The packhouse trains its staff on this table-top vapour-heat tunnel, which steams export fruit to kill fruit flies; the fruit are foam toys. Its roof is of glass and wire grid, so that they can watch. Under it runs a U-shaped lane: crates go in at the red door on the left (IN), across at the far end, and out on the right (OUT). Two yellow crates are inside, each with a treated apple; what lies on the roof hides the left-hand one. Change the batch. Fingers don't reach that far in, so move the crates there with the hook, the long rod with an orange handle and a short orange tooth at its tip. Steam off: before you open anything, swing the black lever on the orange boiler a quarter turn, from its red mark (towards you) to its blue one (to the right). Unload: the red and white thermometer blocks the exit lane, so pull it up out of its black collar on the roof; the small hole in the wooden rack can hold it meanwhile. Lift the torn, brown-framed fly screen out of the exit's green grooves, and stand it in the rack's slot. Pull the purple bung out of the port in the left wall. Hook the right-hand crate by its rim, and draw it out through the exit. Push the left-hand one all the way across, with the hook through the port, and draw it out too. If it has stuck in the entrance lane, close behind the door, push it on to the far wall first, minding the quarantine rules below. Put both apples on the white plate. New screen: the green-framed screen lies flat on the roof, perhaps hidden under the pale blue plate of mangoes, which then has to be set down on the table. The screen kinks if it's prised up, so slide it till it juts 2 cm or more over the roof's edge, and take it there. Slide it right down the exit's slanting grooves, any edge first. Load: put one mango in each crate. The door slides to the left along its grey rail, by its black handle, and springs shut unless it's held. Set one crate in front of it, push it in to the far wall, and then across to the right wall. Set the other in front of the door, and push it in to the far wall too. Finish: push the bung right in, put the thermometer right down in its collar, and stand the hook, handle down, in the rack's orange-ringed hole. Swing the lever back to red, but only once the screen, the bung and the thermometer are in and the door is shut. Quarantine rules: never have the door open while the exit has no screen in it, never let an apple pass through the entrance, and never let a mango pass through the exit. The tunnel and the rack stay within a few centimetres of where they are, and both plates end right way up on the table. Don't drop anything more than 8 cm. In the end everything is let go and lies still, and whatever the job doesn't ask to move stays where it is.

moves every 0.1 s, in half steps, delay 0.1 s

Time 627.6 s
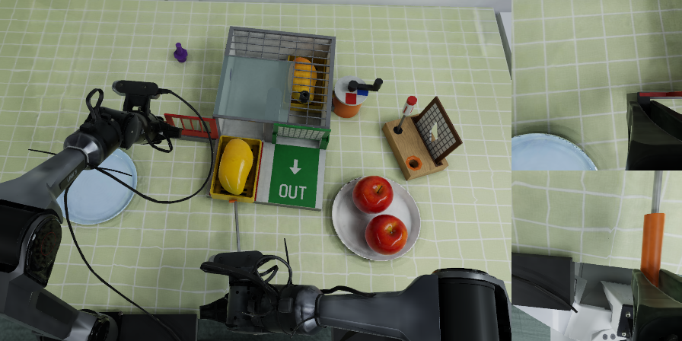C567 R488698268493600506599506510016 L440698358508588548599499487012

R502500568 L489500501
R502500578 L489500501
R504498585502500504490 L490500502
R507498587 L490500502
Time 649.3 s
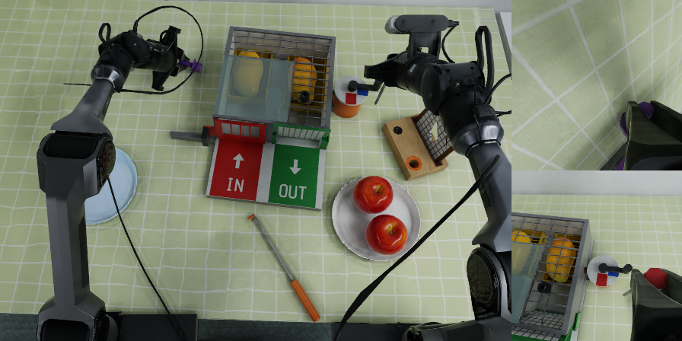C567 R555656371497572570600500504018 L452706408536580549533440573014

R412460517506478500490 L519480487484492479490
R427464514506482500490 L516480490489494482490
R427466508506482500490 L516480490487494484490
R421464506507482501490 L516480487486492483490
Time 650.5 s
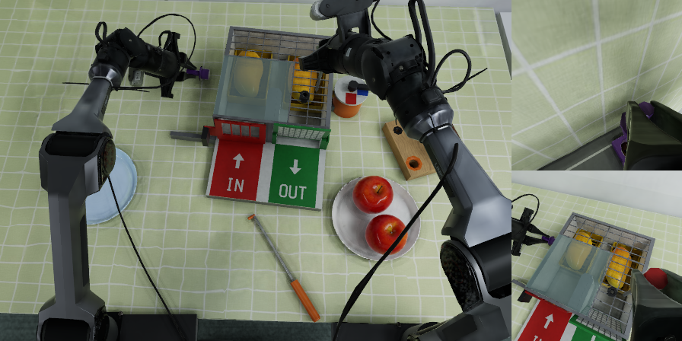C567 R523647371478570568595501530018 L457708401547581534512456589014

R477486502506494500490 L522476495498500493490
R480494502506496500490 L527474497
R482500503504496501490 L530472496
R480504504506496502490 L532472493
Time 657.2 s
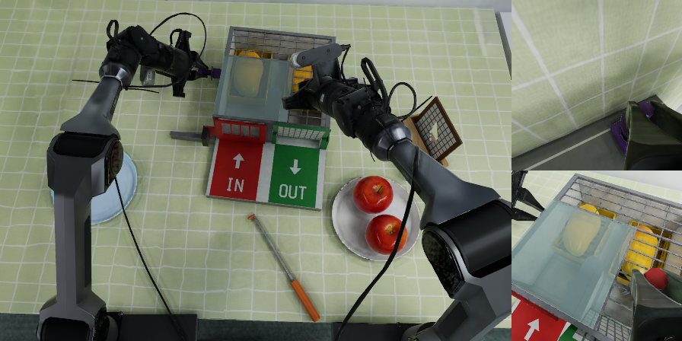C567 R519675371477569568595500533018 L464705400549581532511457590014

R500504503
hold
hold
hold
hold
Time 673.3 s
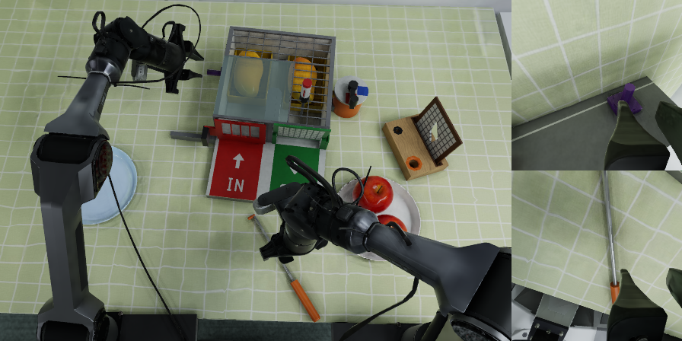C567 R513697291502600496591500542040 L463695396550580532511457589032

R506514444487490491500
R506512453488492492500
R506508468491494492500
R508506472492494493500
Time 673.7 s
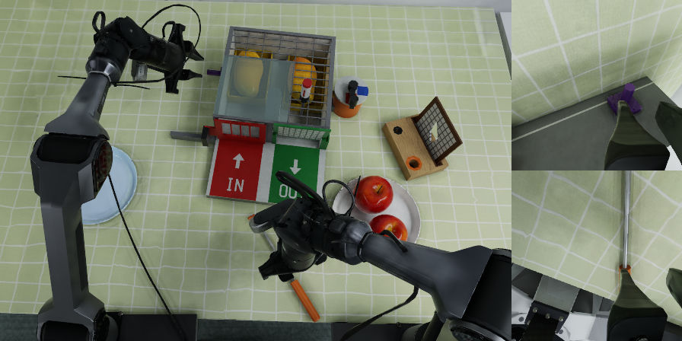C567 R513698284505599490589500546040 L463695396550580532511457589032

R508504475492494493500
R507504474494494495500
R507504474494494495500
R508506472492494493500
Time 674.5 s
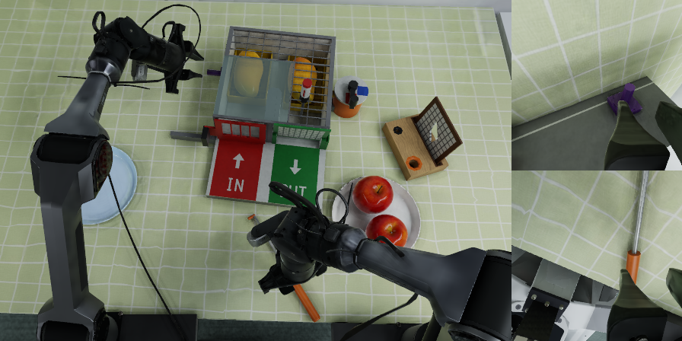C567 R514699279508599487587500550040 L463695396550580532511457589032

R507502492
R507502492
R507502492
R505502494
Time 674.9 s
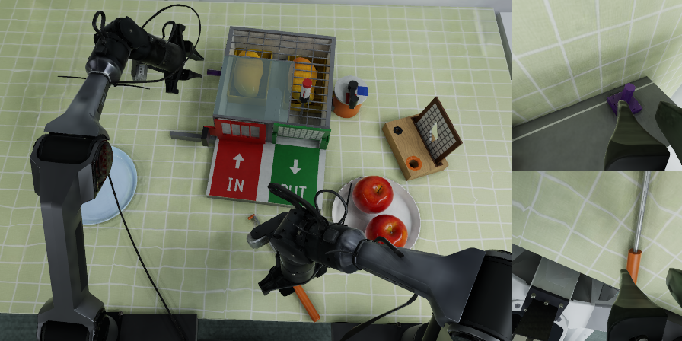C567 R514699278509599486586499551040 L463695396550580532511457589032

R505502497
hold
hold
hold
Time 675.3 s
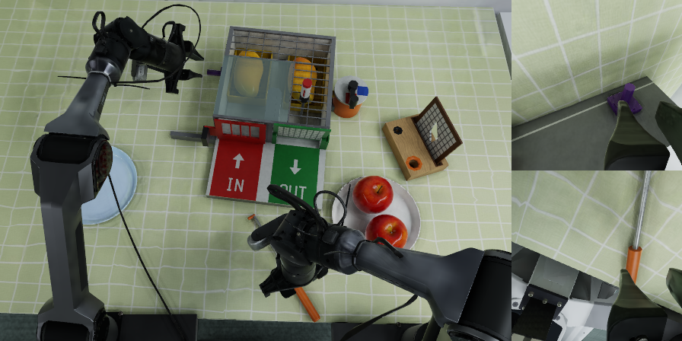C567 R514699278510598485586499550040 L463695396550580532511457589032

hold
R500518500491498495500
R501532498485498493500
R498536499482498490500
R495526503485498495500
R493520505489498498500
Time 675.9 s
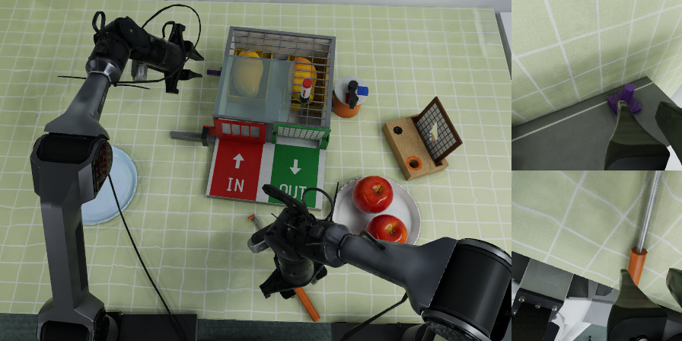C567 R516705277517596477586497551040 L463695396550580532511457589032

R493516505490498499500
R493514505491498498500
R493514505491498498500
R493514505493498499500
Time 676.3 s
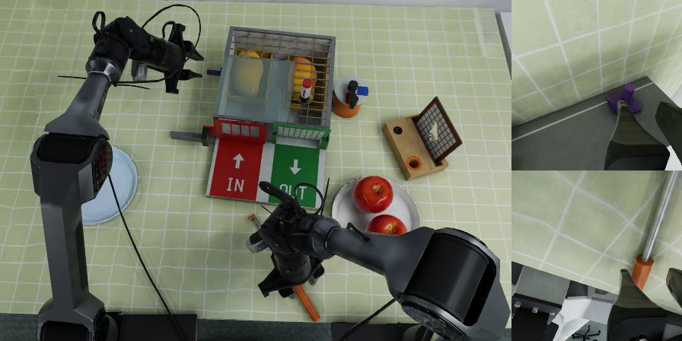C567 R516708277520594472585497552040 L463695396550580532511457589032

R493514505493500499500
R493510505494500500500
R493504505
R493502505
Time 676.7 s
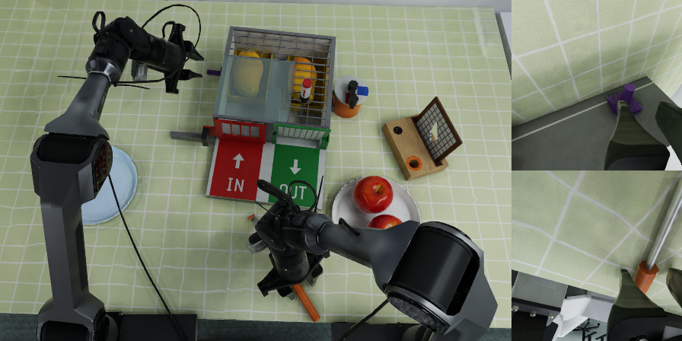C567 R516710277522593469585497552040 L463695396550580532511457589032

R493502505
R493502505
R493502505499500502460
R493502505500500503460
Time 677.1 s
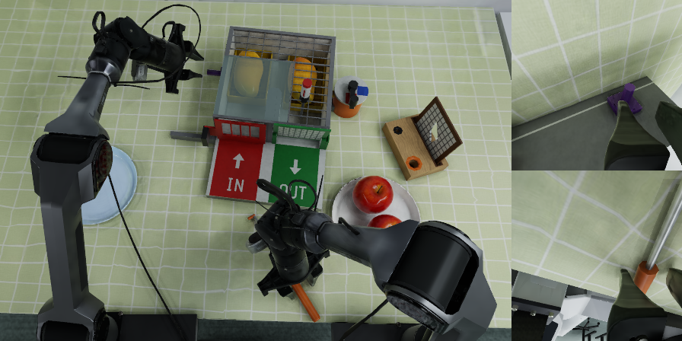C567 R515710277521592468585498552025 L463695396550580532511457589032

R496502505500500503476
R497502503502500501486
R499502504502500501486
R499502504502500501486
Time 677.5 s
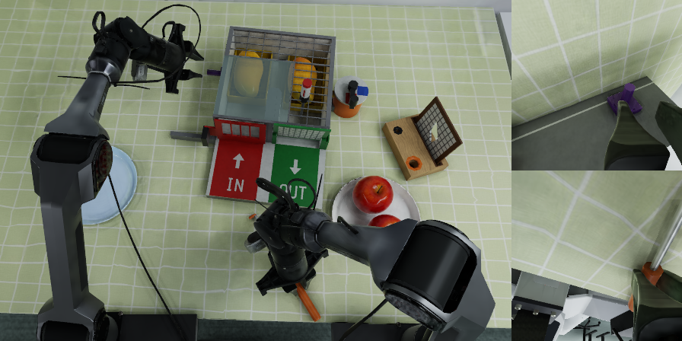C567 R515710277521592468585499552016 L463695396550580532511457589032

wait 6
R499470502505502504490
R496440505508502509490
R496422526517514514490
R500414543523522517490
R505432562527532515490
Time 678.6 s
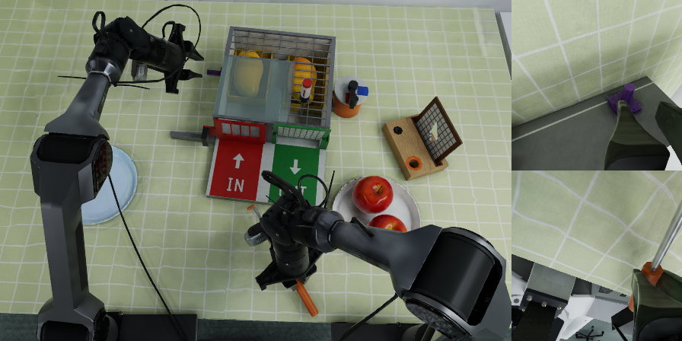C567 R514702281511596475588502547016 L463695396550580532511457589032

R506450573529536515490
R506464582531538513490
R505468586532538515490
R504474556522526511490
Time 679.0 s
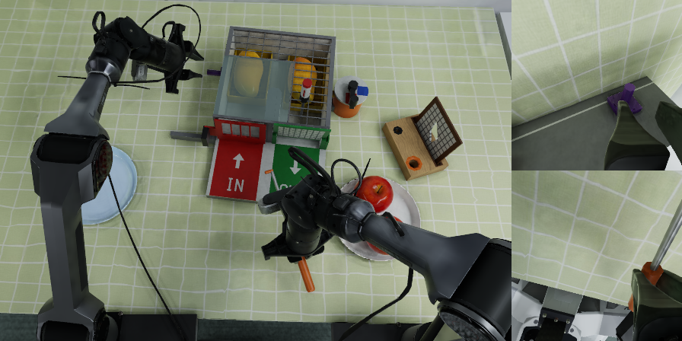C567 R515697294501599489596502529016 L463695396550580532511457589032

R509472557522524511490
R513468564524528512490
R511472552521524510490
R516472556523524510490
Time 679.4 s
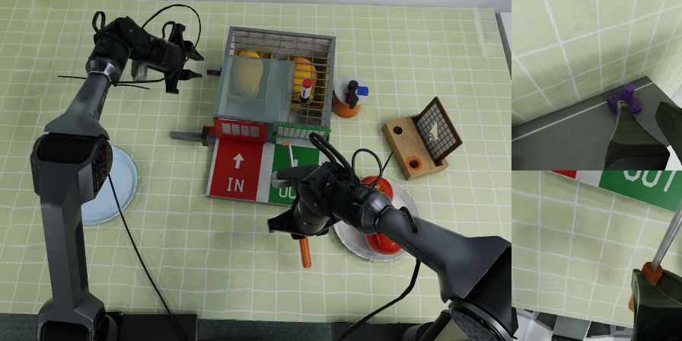C567 R517694304494600501599505515016 L463695396550580532511457589032

R522470561525528511490
R520472551521524510490
R524470555523524510490
R529470562525526511490
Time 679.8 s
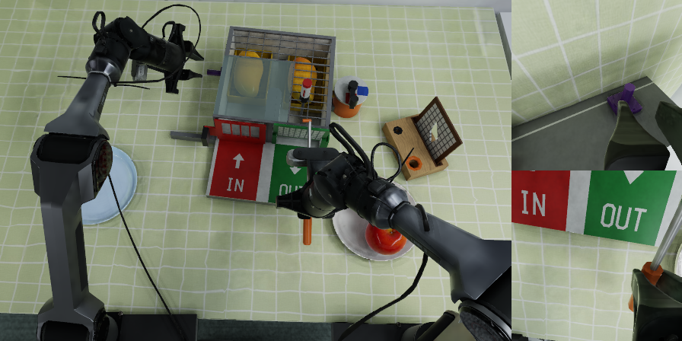C567 R520692314491599514600509503016 L463695396550580532511457589032

R527472552523522510490
R531470556523522510490
R536468560526524509490
R534470556525522508490
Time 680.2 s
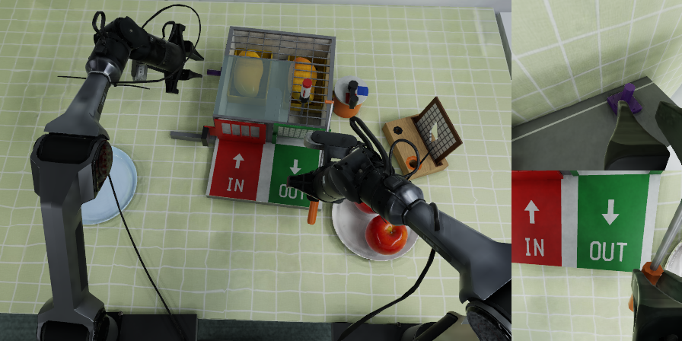C567 R526690324489596527599514491016 L463695396550580532511457589032

R540470558528522508490
R546468560530520508490
R546468557528520508490
R551466557529518506490
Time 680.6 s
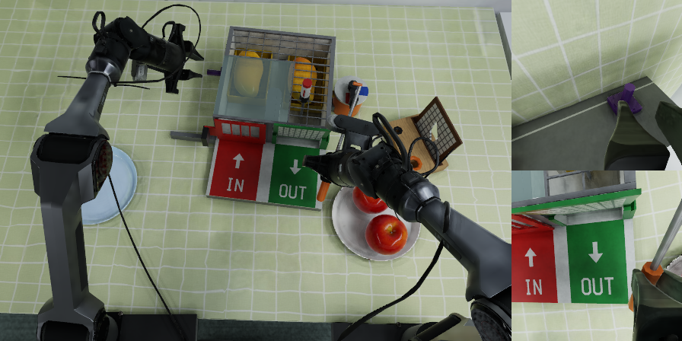C567 R533687334491590542597518482016 L463695396550580532511457589032

R554466557530516505490
R558466558533516505490
R562464556536512502490
R565464553537508500490
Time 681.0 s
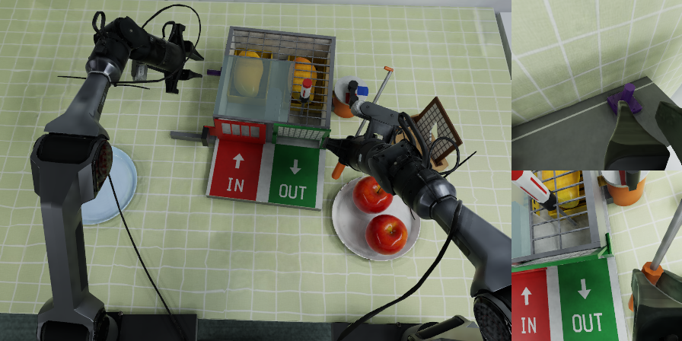C567 R544685343494583556594523476016 L463695396550580532511457589032

R568464553537506497490
R543468536527504499490
R546466532527500497490
R555468531531496492490
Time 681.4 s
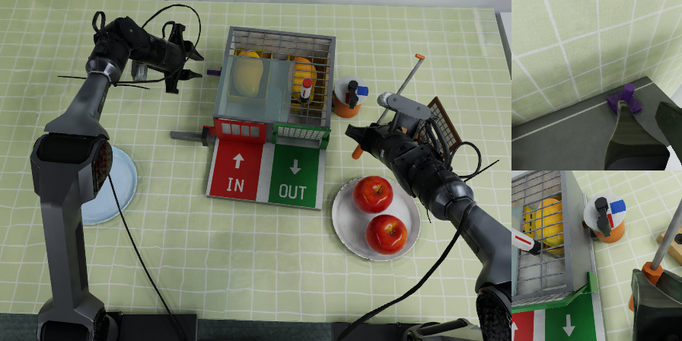C567 R554683350497573568594525477016 L463695396550580532511457589032

R562468532532494490490
R564466526536486483490
R568466522537482479490
R548474512528484482490
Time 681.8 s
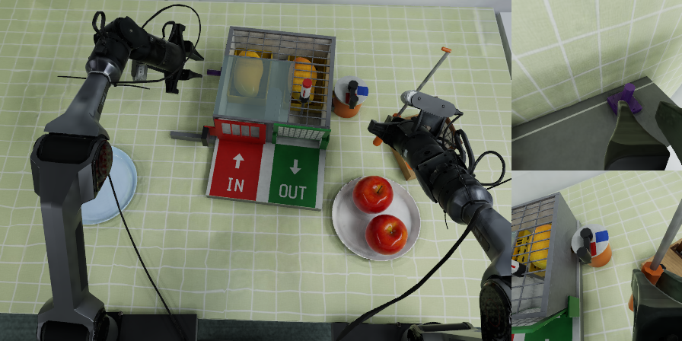C567 R566680355499560580597521485016 L463695396550580532511457589032

R544476501527480481490
R548478491528474477490
R550482469528468474490
R542484454528464474490
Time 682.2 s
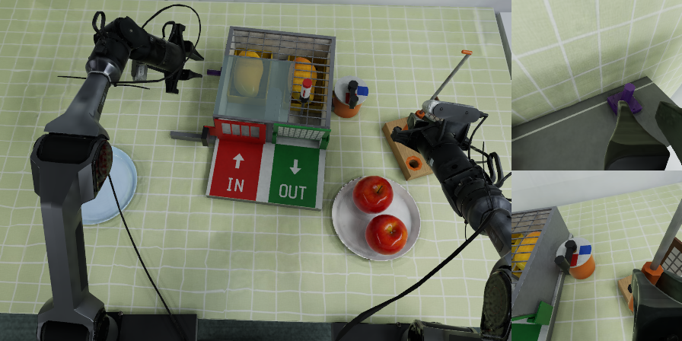C567 R576678353496549587599512498016 L463695396550580532511457589032

R520486464520472483490
R504492464516476487490
R499500465512480492490
R498506462511482493490
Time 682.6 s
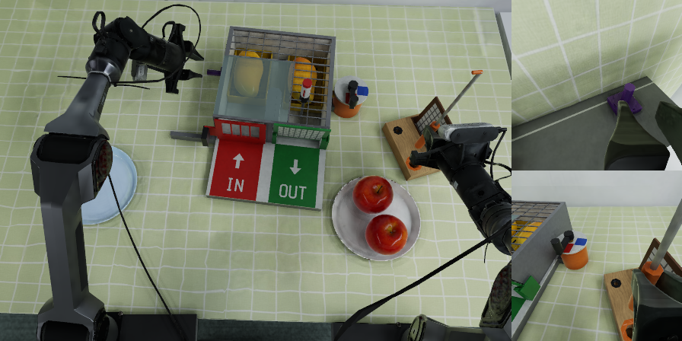C567 R580678346487541590599503513016 L463695396550580532511457589032

R496506468510484495490
R496502480505488497490
R495504490504494498490
R495508496
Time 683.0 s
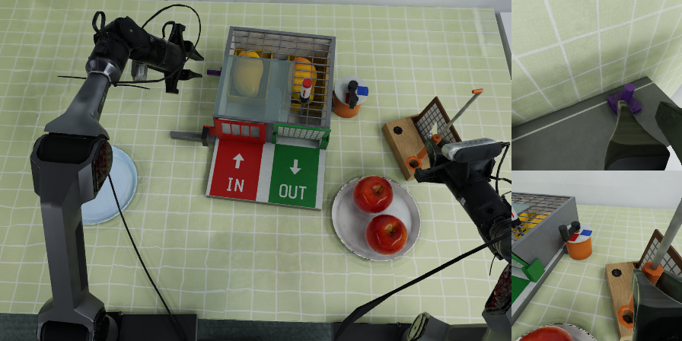C567 R581680342481539590598501520016 L463695396550580532511457589032

R496512499
R499510502
R499508502
R499508502
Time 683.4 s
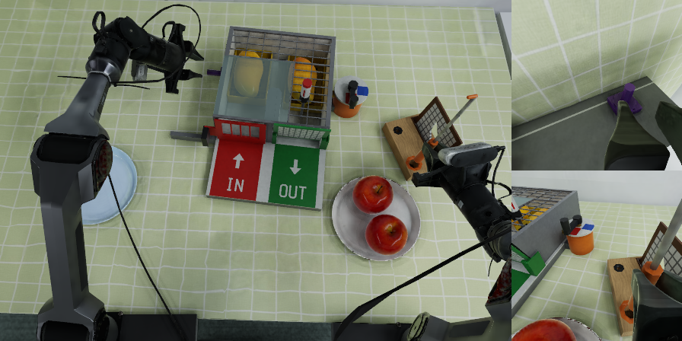C567 R580683341481539590598501520016 L463695396550580532511457589032

R497502503
R497496503
R497494503
R496492502
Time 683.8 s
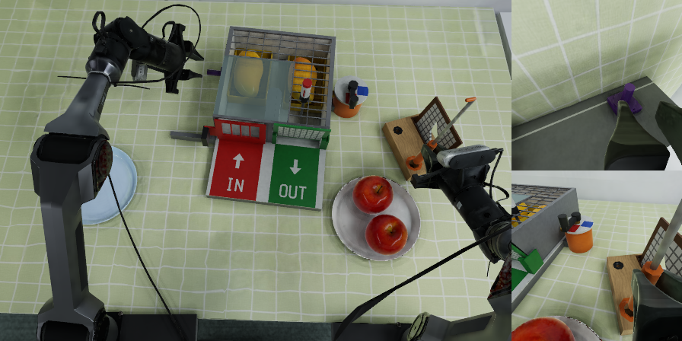C567 R580684341481539590598501520016 L463695396550580532511457589032

R496492502
R496492502
R496492502
R497492503
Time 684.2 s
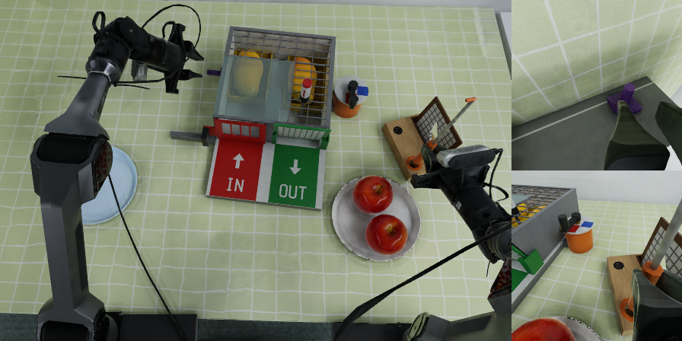C567 R580684341481539590598501520016 L463695396550580532511457589032

R499494502
R499494502
R499496502
hold
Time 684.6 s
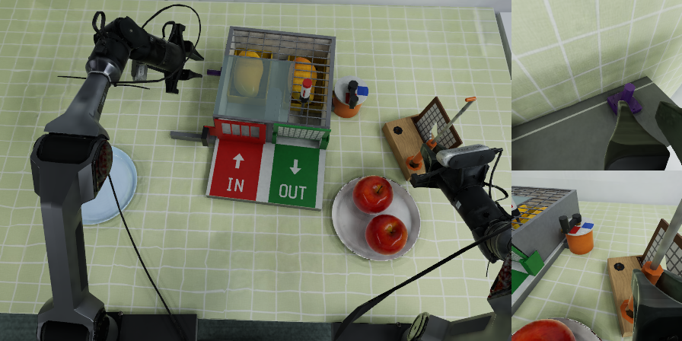C567 R580684342481538590598501520016 L463695396550580532511457589032

hold
hold
R500506500
R500512500
R501520498
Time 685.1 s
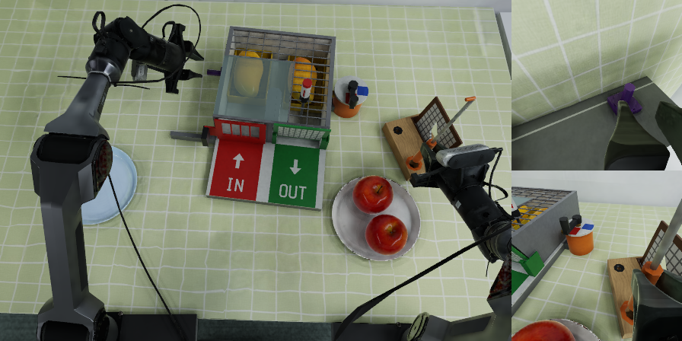C567 R580684342481537591598500520016 L463695396550580532511457589032

R501526498
R501528498
R501528498
R501524498
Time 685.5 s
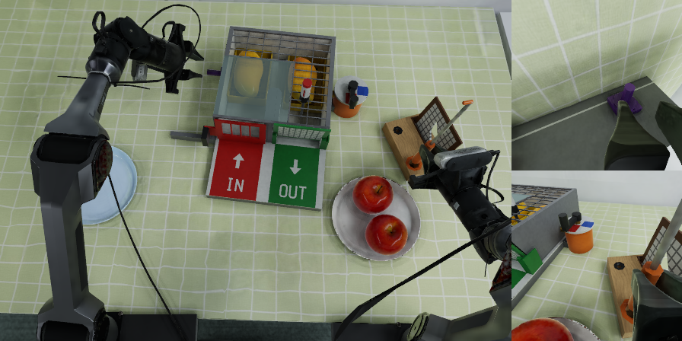C567 R580686342481537591598500520016 L463695396550580532511457589032

R500524500
R498524499
R498524499
R500518497
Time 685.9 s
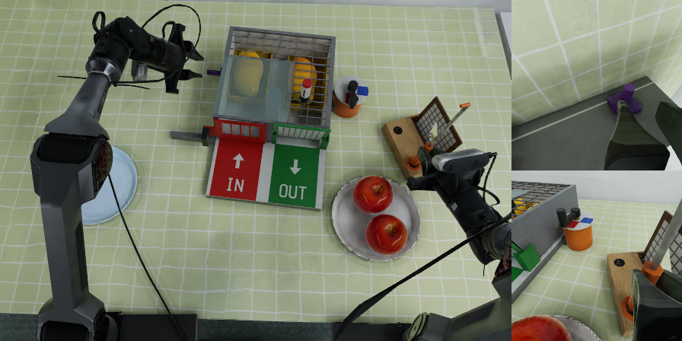C567 R580688342481537591598500520016 L463695396550580532511457589032

R500516497
R500516497
R500518497
R500518497
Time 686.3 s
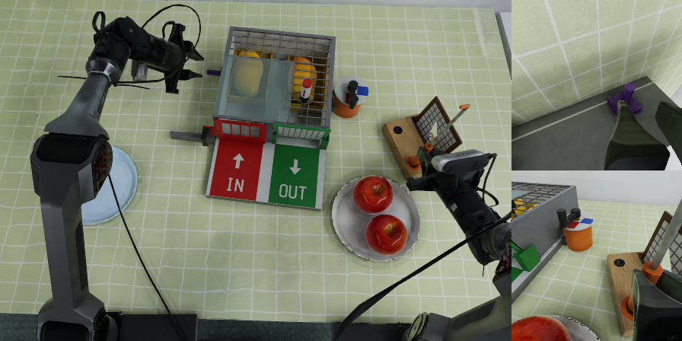C567 R580688342481536591598500520016 L463695396550580532511457589032

R500516497
R500508500
R500502500
hold
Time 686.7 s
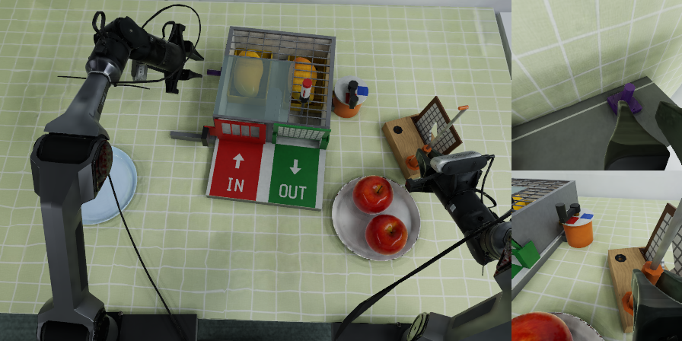C567 R580690342481538591598501520016 L463695396550580532511457589032

hold
hold
R500510500
R500522500
R500516500
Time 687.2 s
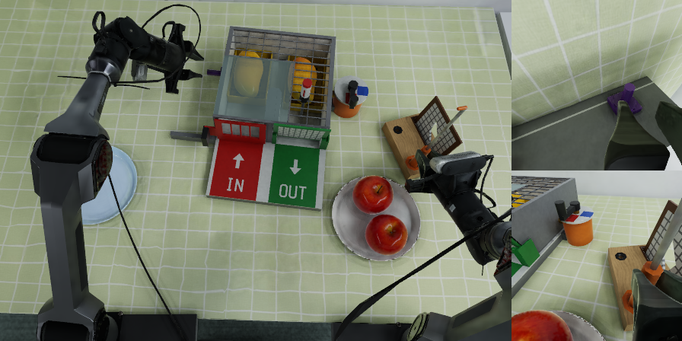C567 R580692342481539590598501520016 L463695396550580532511457589032

R500506500
R500498500503498500528
R500498500503500500528
R500496500503500500520
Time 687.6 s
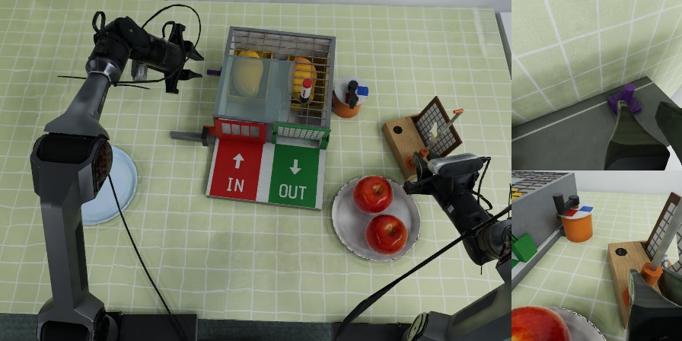C567 R580693342481539590598501520040 L463695396550580532511457589032

hold
hold
hold
hold
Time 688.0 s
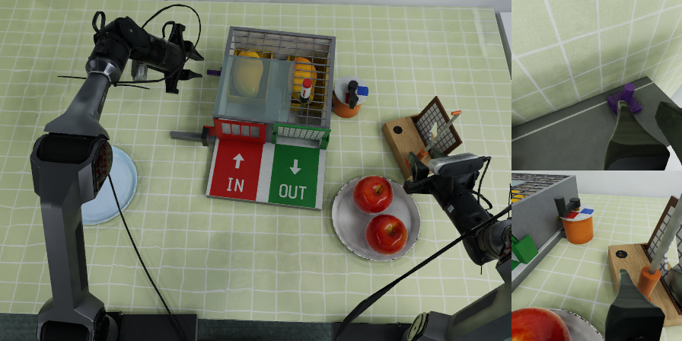C567 R580693342481538591598500521042 L463695396550580532511457589032

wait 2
R506492481
R510484461
R506484466
R500480466
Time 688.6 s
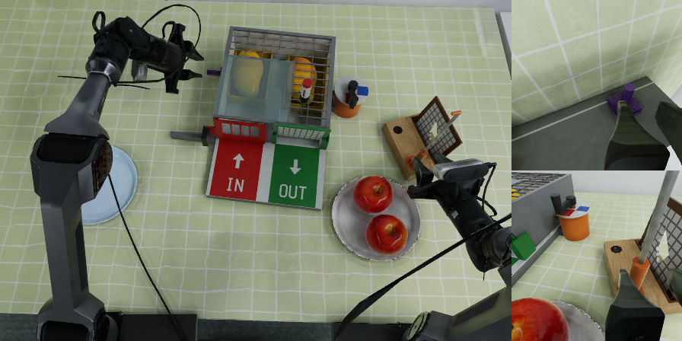C567 R582692337483539591598500519042 L463695396550580532511457589032

R499478467
R500478466
R499480470
R498484477
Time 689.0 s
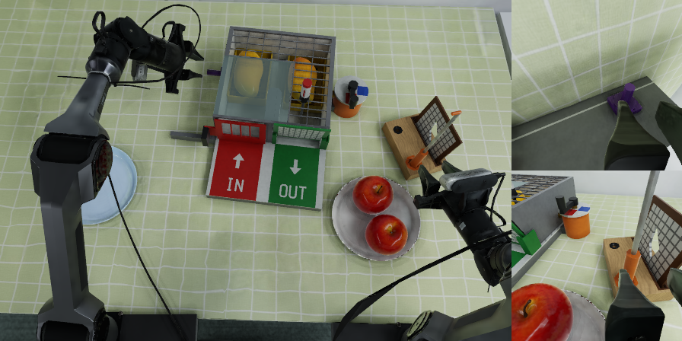C567 R583690332483538591598500519042 L463695396550580532511457589032

R497486482
R497488482
R497488482
R497488482
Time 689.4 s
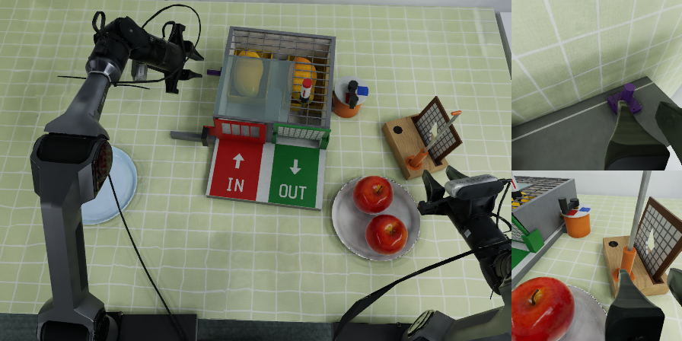C567 R584688329482538591598500519042 L463695396550580532511457589032

R496488483
R496490489
R494492495
R494494498
